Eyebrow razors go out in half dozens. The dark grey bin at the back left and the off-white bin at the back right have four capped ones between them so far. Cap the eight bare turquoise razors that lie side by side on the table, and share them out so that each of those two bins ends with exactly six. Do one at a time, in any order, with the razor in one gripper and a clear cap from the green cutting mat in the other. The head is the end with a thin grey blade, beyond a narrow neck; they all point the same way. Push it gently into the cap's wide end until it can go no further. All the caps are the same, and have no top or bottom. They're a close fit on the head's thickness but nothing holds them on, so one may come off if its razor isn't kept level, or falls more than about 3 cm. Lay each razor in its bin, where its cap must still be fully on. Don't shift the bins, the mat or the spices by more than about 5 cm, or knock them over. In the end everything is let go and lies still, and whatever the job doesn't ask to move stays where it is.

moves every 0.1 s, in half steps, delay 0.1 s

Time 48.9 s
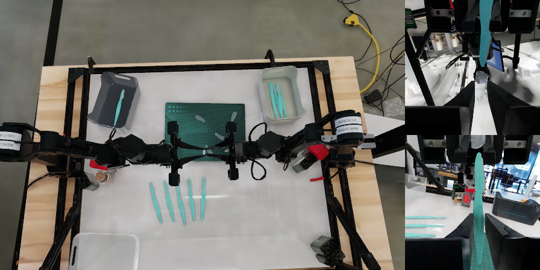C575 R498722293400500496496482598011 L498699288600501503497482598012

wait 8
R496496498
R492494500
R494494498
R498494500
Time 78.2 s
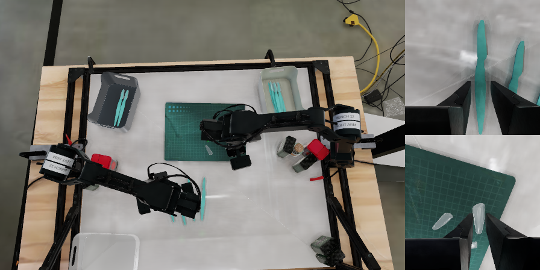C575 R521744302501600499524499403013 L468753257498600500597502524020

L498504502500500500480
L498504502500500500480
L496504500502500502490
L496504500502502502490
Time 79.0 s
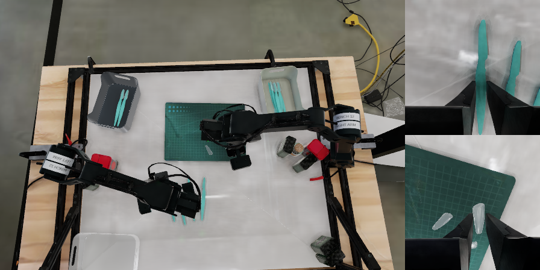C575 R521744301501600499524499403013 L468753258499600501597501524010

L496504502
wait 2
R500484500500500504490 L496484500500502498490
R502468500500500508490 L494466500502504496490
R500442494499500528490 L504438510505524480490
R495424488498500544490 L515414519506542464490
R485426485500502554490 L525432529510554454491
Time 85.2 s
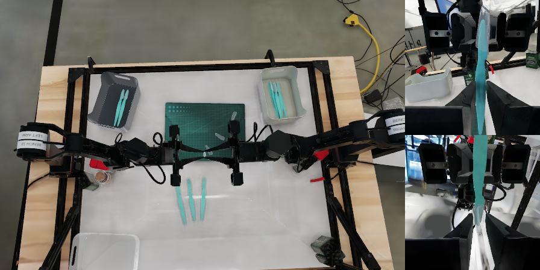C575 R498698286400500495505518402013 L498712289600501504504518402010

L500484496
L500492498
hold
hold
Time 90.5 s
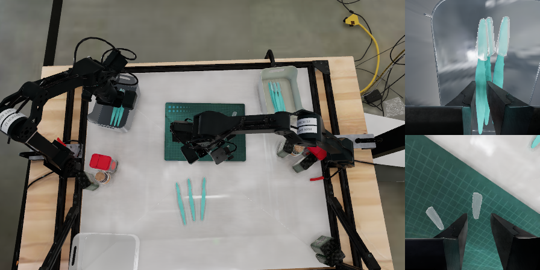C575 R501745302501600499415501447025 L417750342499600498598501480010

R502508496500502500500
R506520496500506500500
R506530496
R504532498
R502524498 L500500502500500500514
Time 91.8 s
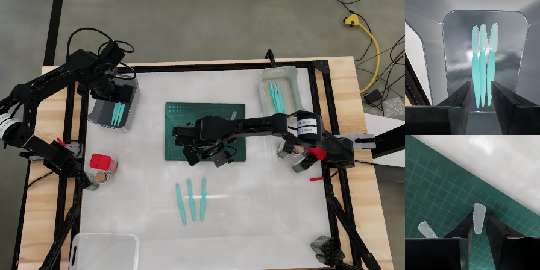C575 R502752301501600499414501450013 L418736342499600498598501479021

R500492500 L553440424502490500500
R500478502 L570478401500486500500
R500466500 L573498395500484500500
R498460500 L575510393500484500500
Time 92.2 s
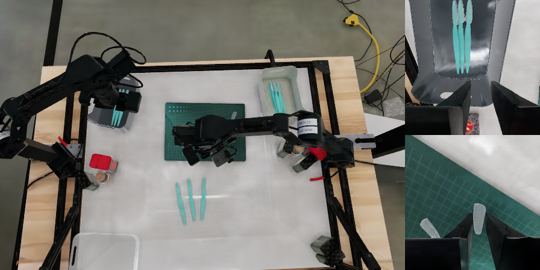C575 R502750301501600499414501449013 L428725327498600499599502486021

R498462500 L575508393500484498500
R509478520 L573508393500484500500
R516490539 L573508393500484500500
R529496567500498500490 L575508391500484500500
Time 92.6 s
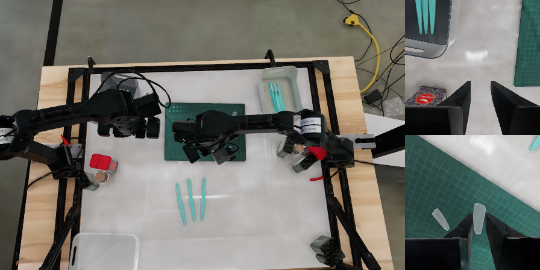C575 R503744303501600499414501450013 L444727305498600500600502497021

R536496584 L575510393500484500500
R542494594500496500490 L575510393500486500500
R542494594500496500490 L575510393500484500500
R533496574 L575522393500486498500
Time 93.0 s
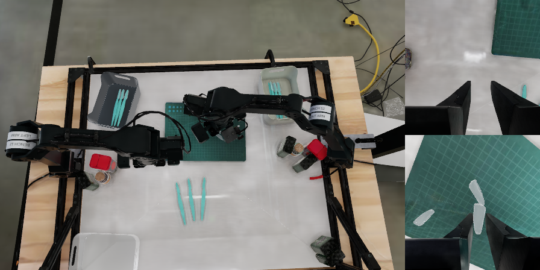C575 R511743320501600499414501448013 L459729283497600500600503508021

R522496551 L573534397500486498500
R511498525 L568554405500488500500
R504498508 L564566409500488500500
L547560432500492500500
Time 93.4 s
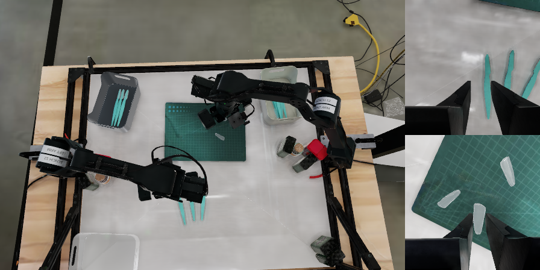C575 R515742329501600499415501448013 L471736265498600501599502515021

L532546453
L515524481
L506508494
hold
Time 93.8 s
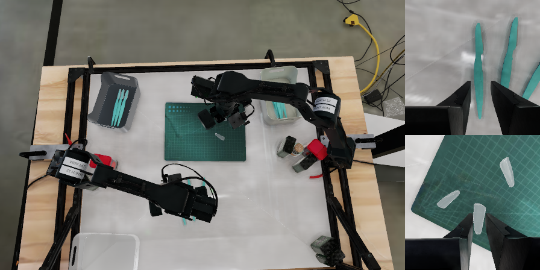C575 R515742329501600499415501447013 L478747255497600501598502518021

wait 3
L500508498
L498520500500498500500
L496530500
L496534500
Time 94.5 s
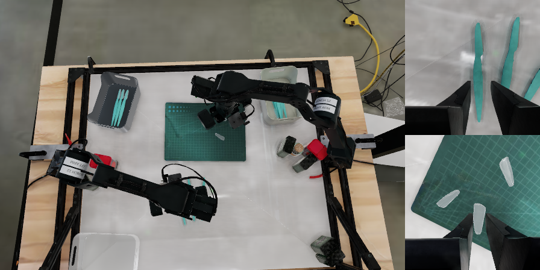C575 R515742329501600499415501447013 L478748255498600501598502519021

L498526500
L500518500
L500510500
L498508502
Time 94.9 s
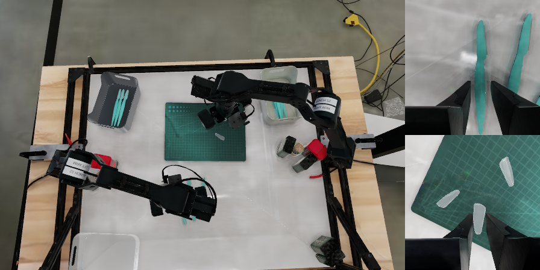C575 R515742329501600499415501447013 L478753255498600501598502520021

L498504500500500500479
L498506500500500502479
L496504500500500502490
L498504502500500500490
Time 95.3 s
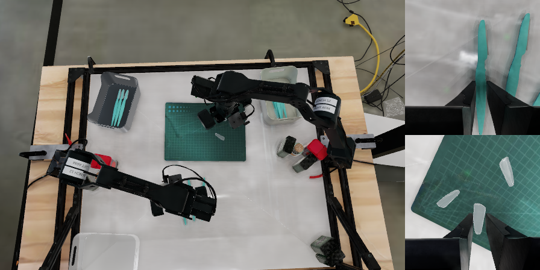C575 R515742329501600499415501447013 L478753255499600501598501520010

L496504502500500502490
hold
hold
hold
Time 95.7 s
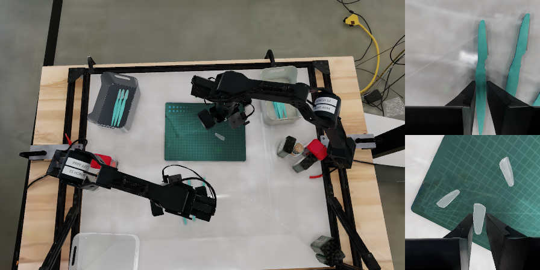C575 R515742329501600499415501447013 L478753255499600501598501520010

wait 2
R502482498500496506490 L498484498500502498490
R504464496499492512490 L496464500500504496490
R501440478500480534490 L502436510503522476490
R496426460502472552490 L509416518506540458490
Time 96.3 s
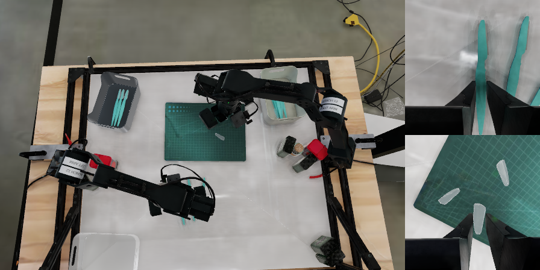C575 R515737328494600499417495444013 L477749256501600501599499517010

R490430448505468560490 L519432527512550448490
R486440445509468560490 L523456529514550447490
R486446445513470561490 L527472533520548447490
R486442443515472561490 L527476533524546447490
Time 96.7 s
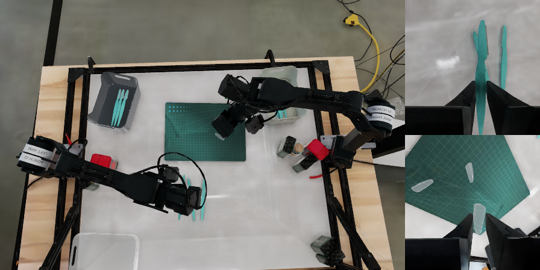C575 R513723318455589498439468427013 L480738261534594502593467483010

R488444445517474561490 L527476533528544445490
R486440445519476561490 L525476531532544445490
R488442445523478559490 L524476535536538446490
R488440443525482561490 L525476533540536446490
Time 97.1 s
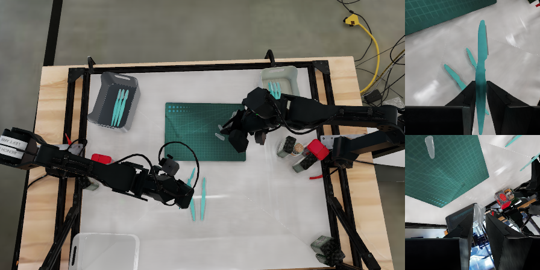C575 R511712307422563496470459414013 L485734267567574503565444448010

R488442443527486561490 L525474531544532448490
R488440445529488561490 L525474533546528448491
R470450445529490561490 L525474533548522448490
R450460444529494561490 L524472535550518446490
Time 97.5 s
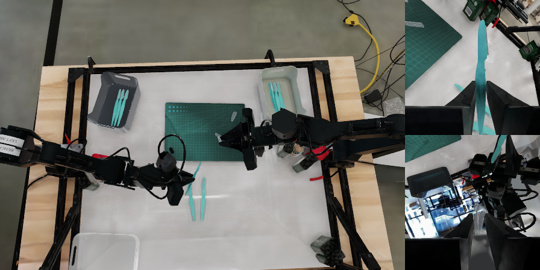C575 R508702297405531496493467406013 L490731273587549504534446423010

R446480460522498543490 L528462535552514446490
R451496476513500525490 L530456537552510446490
R470506491506500508490 L527456531540506460490
R490502498 L521460521527502471491
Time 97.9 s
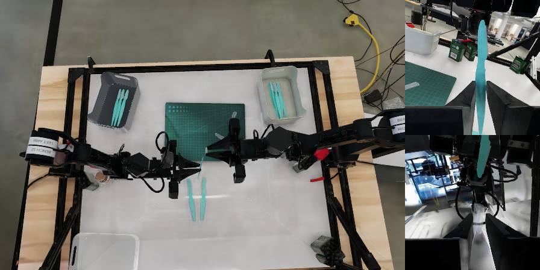C575 R498697288400501495505482402013 L496724281599509504507473404010

L514478511513500487490
L506488502506500494490
L502496500
L502496500
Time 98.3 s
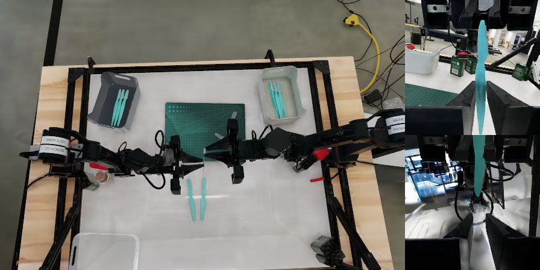C575 R497697288400500495505482402013 L498721284600501504504481402010

L500496500
L502494500
L502496502
hold
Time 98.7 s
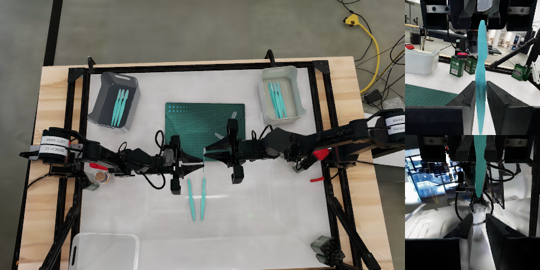C575 R497697288400500495505482402013 L498721283600501504504481402010

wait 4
L502494498
L502488498
L502490500
L502494500
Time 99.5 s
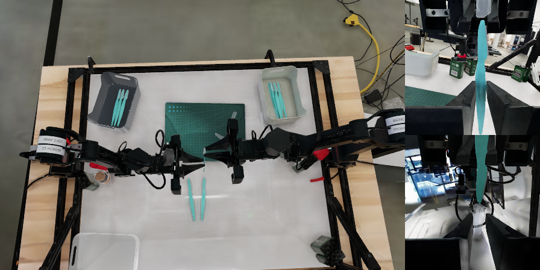C575 R497697288400500495505483402013 L498719283600500504504481402010

L498498502
L496498500
L494498502
L496498500
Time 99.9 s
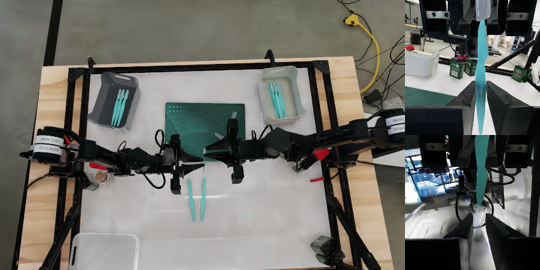C575 R497697288400500495505483402013 L498719284600501504504481402010

L498500500
L500500500
L504500500
L506498500
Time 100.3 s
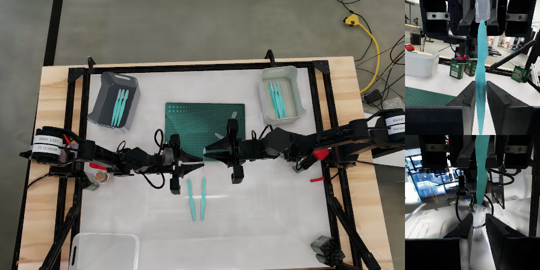C575 R497697288400500495505483402013 L498718284600500504504481402010

L502496502
L498498500
hold
hold
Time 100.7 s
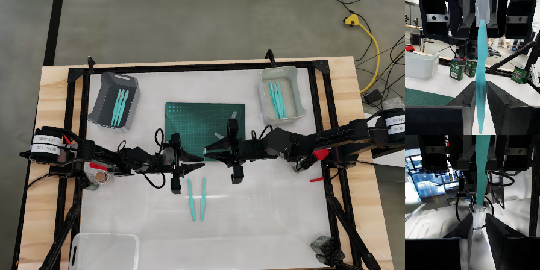C575 R497697288400500495505483402013 L498718284600500504504481402010

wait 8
L500492502
L500486504
L502476504
L502470506
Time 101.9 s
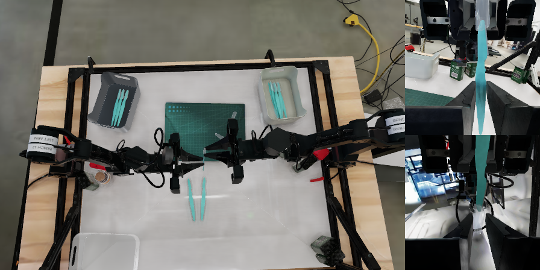C575 R497697288400500495505483402013 L498716284600501504504481402010

L502466506
L500472506
L502478504
L502482504
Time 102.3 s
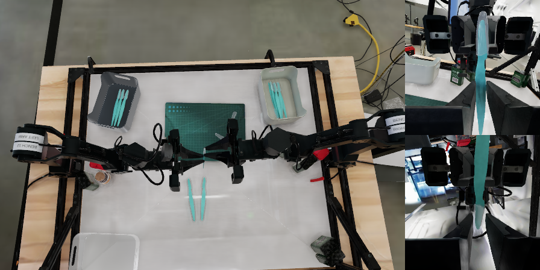C575 R497697288400500495505483402013 L498711285600501504504481402010

R500504500 L502486502
L502494500
L502496500
hold
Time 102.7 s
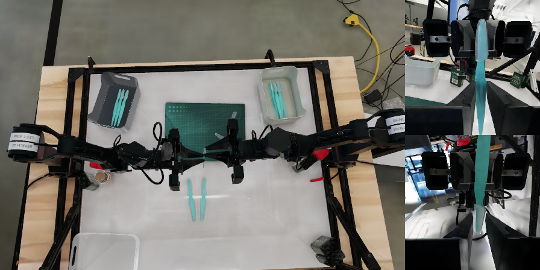C575 R497697288400499495505483402013 L498709285600501504504481402010

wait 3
R500502502500500500514
R500500500500500500513
R502500500500500500511
R504500500
R528498501498500496500 L476502509510494510491
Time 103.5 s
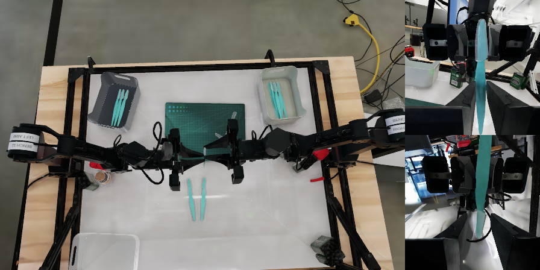C575 R497698288400500495505483402024 L498708285600500504504481402010

R554500502496500490500 L451504520517488519491
R563520513491502468500 L426508537516478535491
R561538523486502449500 L414512552510468544491
R539550532485504441500 L411516562500460548490
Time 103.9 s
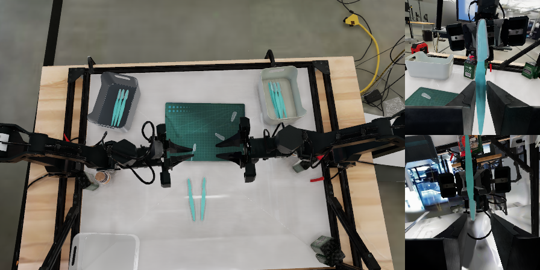C575 R507700290401514496501479402025 L488708291598516515517492402010

R517552533487504441500 L417516564494458544491
R504548534487506441500 L419512568488454542491
R502552534487508441500 L415512570484454539491
R500554536489510441500 L411512570478452537491
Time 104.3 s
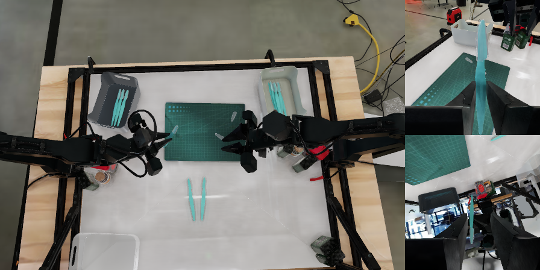C575 R511711297416554496486472405025 L470711304579545541547497412010

R500554536489510441500 L409516570474452535491
R500554534491512442500 L407514572471452533490
R502556536491514442500 L405514576469450531491
R502558536493516442500 L400520578465452528491
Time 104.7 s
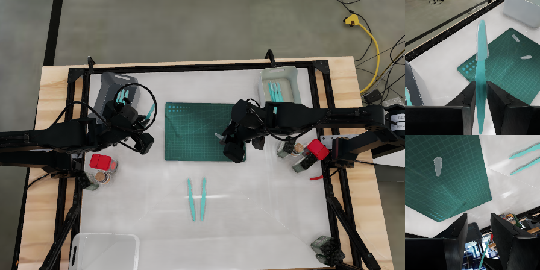C575 R511720303440580497470474408025 L454713317553567552572498430010

R500560538495516442500 L398522578463454526491
R500570538497516442500 L398526578459456524491
R502578542499516442500 L399528576457460524490
R502568534500512456500 L419550558451468522491
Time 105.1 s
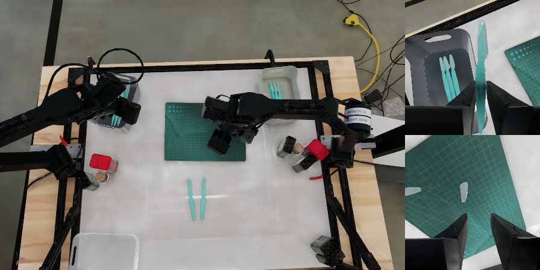C575 R511733310477597498452487413025 L434717333522587544591498459010

R501556524501508470500 L440570543447474520491
R497530514501504486500 L469598519447484518490
R500510504 L490616502447492514491
L500602494468498509490
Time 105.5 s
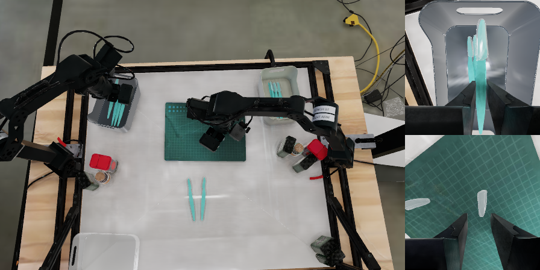C575 R511745316501600499445500417025 L420731342502599514598501478010

L500576498488500501490
L500546500
L498528500
L500514500
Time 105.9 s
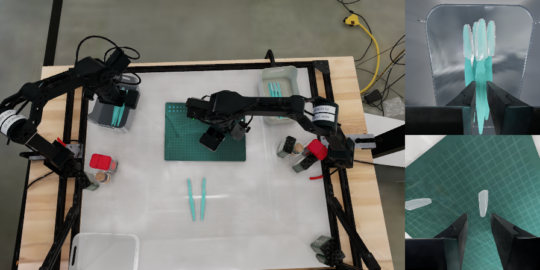C575 R512745316502600499445500417025 L420747341499600500598501479010

L498510496
L500504498
hold
hold
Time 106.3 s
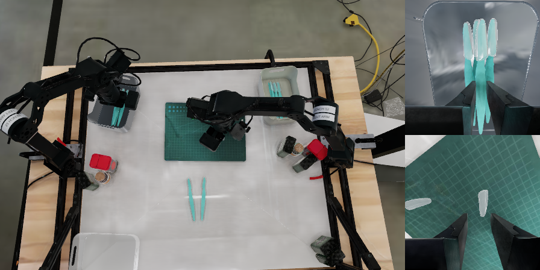C575 R512745316501600499445500417025 L420749341499600499598501478010

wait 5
R502510492 L500500500500500500514
R505518484500504500500 L500500500500500502510
R507528484 L500498500500500500509
R504532490 L500496500
R502526496 L500470502
